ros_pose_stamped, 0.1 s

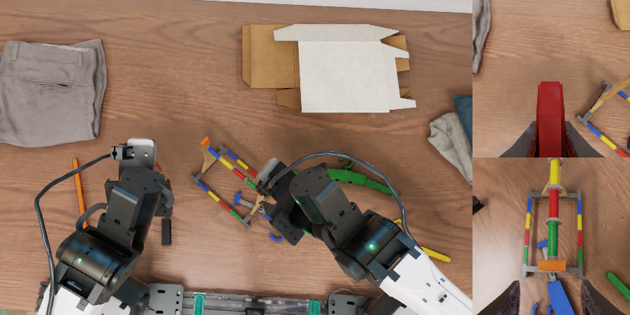R 200 -16 191, 38 51 -77, 80 -59 1, 41. L 229 209 223, 73 5 -68, 6 -100 -1, 16. Camera 48 39 921, 29 2 -96, 6 -100 0
right_pose: {position: {x: 0.2001, y: -0.0162, z: 0.1914}, orientation: {x: -0.839, y: -0.425, z: -0.305, w: 0.150}}
right_gripper: {position: 0.0408}
left_pose: {position: {x: 0.2285, y: 0.2086, z: 0.2231}, orientation: {x: -0.916, y: -0.023, z: -0.399, w: 0.016}}
left_gripper: {position: 0.0159}

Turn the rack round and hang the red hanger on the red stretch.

right_pose: {position: {x: 0.2062, y: -0.0099, z: 0.1760}, orientation: {x: -0.846, y: -0.416, z: -0.298, w: 0.149}}
right_gripper: {position: 0.0419}
left_pose: {position: {x: 0.2284, y: 0.2087, z: 0.2233}, orientation: {x: -0.916, y: -0.024, z: -0.399, w: 0.016}}
left_gripper: {position: 0.0000}
